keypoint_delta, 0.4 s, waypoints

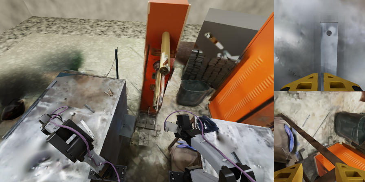R 292 785 355, 13 82 56, 17 -57 80, 33. L -441 806 304, -15 97 17, 70 -2 72, 2. Camera 852, 1 76 65, 100 -2 0

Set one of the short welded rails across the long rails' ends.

R603487509520514419551543412 L500498500496501497503501504
